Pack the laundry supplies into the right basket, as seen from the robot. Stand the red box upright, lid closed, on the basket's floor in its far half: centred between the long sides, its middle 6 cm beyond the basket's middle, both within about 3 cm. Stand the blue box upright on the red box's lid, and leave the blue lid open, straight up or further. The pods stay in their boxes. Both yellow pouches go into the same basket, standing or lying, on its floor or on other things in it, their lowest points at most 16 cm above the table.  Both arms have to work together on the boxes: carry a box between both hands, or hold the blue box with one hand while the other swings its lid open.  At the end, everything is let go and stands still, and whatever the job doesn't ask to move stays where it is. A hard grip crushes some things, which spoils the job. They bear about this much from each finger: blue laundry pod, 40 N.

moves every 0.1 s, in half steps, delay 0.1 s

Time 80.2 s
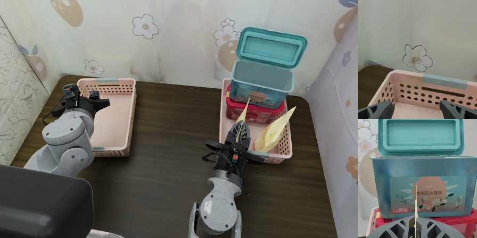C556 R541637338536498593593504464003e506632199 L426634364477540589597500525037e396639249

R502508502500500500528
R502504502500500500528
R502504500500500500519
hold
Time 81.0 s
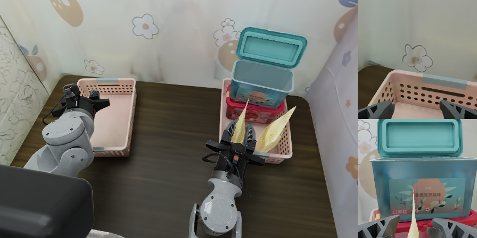C556 R541635337536497593593505464029e505631198 L426634364477540589597500525037e396639249

R486452468498500500516
R485454462498500500516
R488466468500500500508e480474469
R490476475e482478477
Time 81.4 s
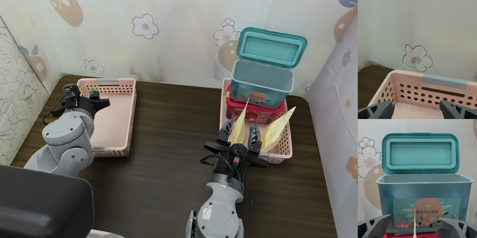C556 R539625331536497593593504464044e504627192 L426634364477540589597500525037e396639249

R494490487
R497498496
hold
hold
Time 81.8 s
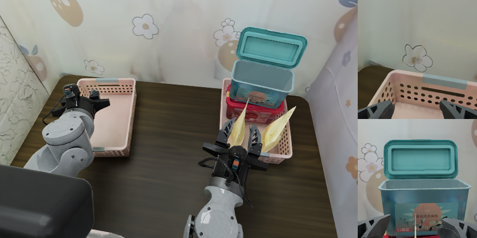C556 R538623328536497593593504464045e502624190 L426634364477540589597500525037e396639249

hold
hold
hold
hold
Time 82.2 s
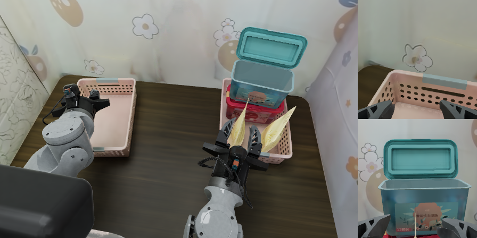C556 R538623328536497593593504464045e502624190 L426634364477540589597500525037e396639249

hold
hold
hold
hold
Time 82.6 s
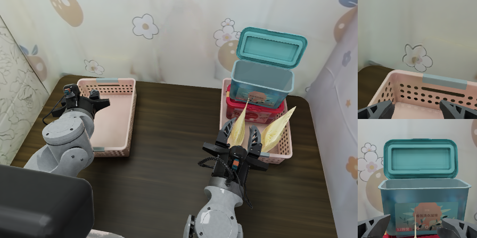C556 R538623328536497593593504464045e502624190 L426634364477540589597500525037e396639249

hold
hold
hold
hold
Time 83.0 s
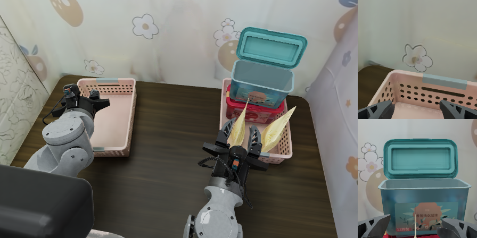C556 R538623328536497593593504464045e502624190 L426634364477540589597500525037e396639249

done
